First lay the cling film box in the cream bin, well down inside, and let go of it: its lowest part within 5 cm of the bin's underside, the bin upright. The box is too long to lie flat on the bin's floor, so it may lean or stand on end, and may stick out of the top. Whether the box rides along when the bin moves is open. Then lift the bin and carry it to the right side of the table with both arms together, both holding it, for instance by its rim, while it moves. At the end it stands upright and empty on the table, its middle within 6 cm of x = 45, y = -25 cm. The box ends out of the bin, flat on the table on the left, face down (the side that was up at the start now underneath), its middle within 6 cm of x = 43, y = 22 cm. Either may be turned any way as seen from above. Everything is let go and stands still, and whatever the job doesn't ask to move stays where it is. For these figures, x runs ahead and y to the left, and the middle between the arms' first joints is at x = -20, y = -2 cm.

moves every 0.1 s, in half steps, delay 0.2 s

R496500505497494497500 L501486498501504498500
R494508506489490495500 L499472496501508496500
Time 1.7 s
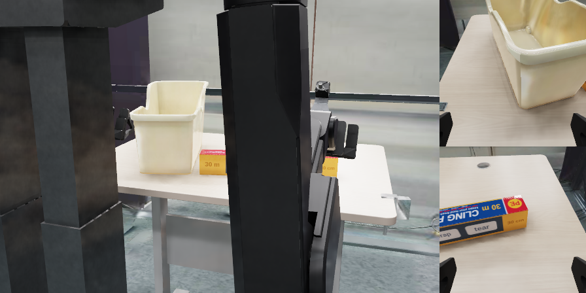C515 R552557473530539587594501467099e525565359 L437552493530536588594502467099e387562386

R491506516484482491500 L495452496502512494500
R486500525483474488500 L490432499504514495500
R484502531479472485500 L494422505509518492500
R487510529477472485500 L503420505507522490500
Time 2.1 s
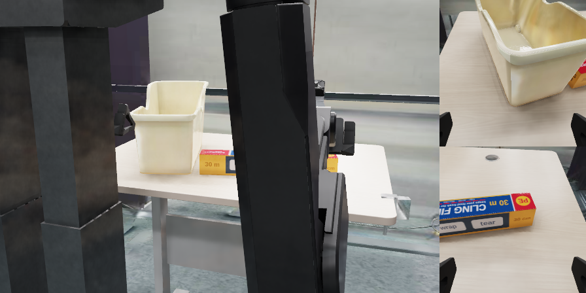C515 R549557475523544587597495476099e529564361 L438549491538538584592496460100e384561388

R482512530477470485500 L503436509505522491500
R487512528476470484500 L510442516507522490500
R487512528476470484500 L513458519505522491500
R489510530476472484500 L516468522503522490500
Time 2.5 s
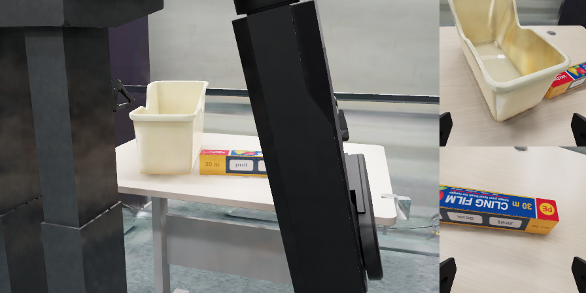C515 R545557480510554583599483499099e541560368 L440537492555532577583489445100e376559397

R487514529476472484500 L513478527500522492500
R489512530477472485500 L513482527499522491500
R490514526476472484500 L512480529500520492500
R492514527476474484500 L515480527501522490500
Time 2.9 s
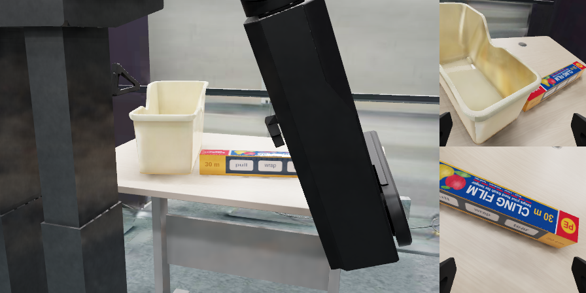C515 R540557486499566575594475524099e552555378 L446530494572525565570482430100e372557407

R491514529476474484500 L517482526499522489500
R491514529476472484500 L517486528498522493500
R492514527476472484500 L518486524498520493500
R496514526474474484500 L514488523498516493500
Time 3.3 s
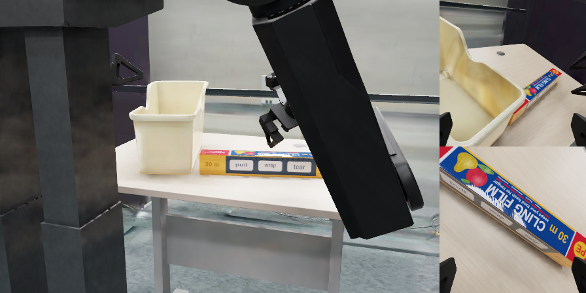C515 R536557491491577563583471547099e559548390 L450524497584518552555477419100e369554417

R494516527474474484500e533442569 L510494516497514495500
R493516529476474484500e533434571 L506498514499510498500
R499516525475474480500 L500500513
R499516525474474482500 L500502508
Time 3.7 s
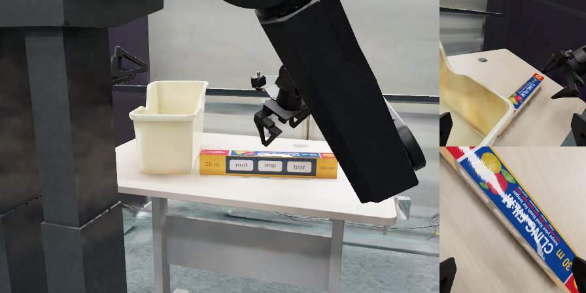C515 R531558497487586549568472568099e564539403 L453521500590513541543474413100e369552425

R492516527473474485500
R484514531475474486500e503422580
R480512531476474484500e498412583
R496514526475472478500
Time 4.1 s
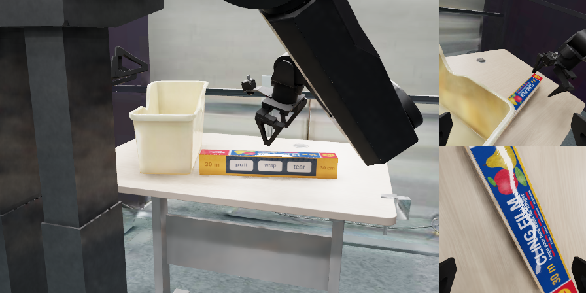C515 R530559501488594532549477584099e566527417 L453521500591513540542474413100e369551426

R496514528476476482500
R486516525477478487500
R490512518482486490500e474434557
R500508515486492491500e480432546
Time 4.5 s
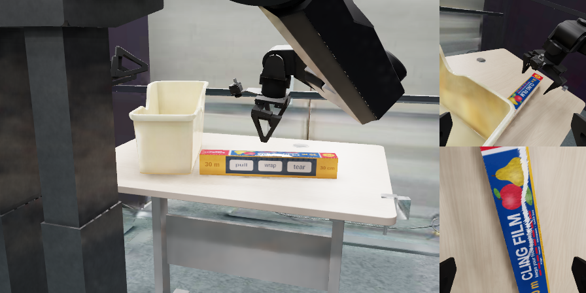C515 R526559506494598517527486595099e563512432 L453521501591514540542474413100e368551426

R514508510486488483500
R507510512486490490500
R490510512488490492500
R492506512490490491500e459454538
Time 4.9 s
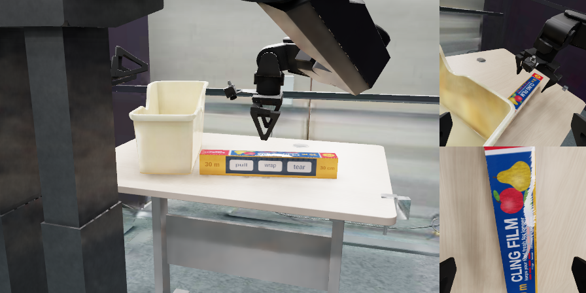C515 R525560509498600507516493598099e558501441 L453521501591514540542474413100e368551426

R502504513490492491500e459448538
R516500509493496488500
R506504506497502495500
R506508500
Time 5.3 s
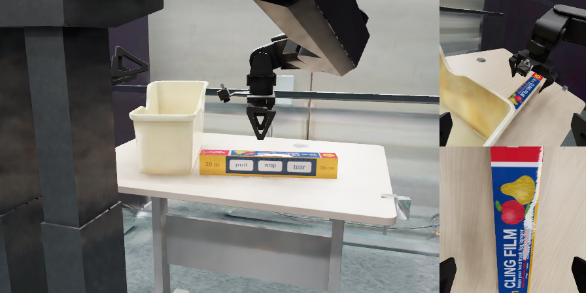C515 R523560511502600501508499600099e551494447 L453521501591514540542474413100e368551426

R507508498
R503508497
R503508497
R501506498
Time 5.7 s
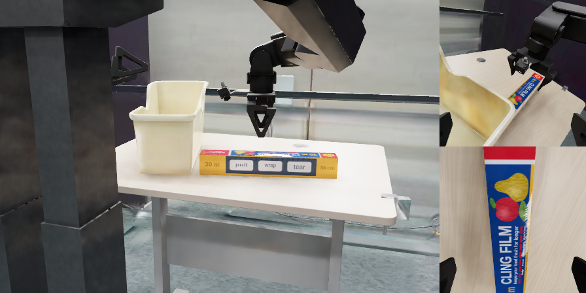C515 R523560512502600501508499600099e550493448 L453521501591514540542474413100e368551426

R501504498
R499504498
hold
hold
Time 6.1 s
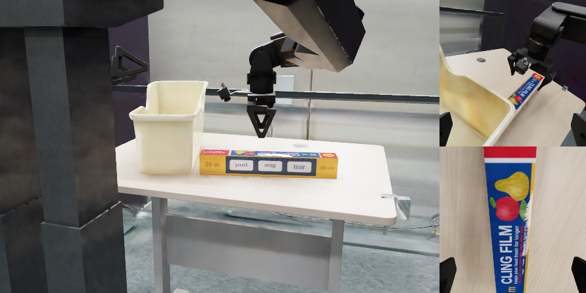C515 R524560512503600501509499600099e550493448 L453521501591514540542474413100e368551426

hold
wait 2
R500514500
R500528500
R499550498498500501494
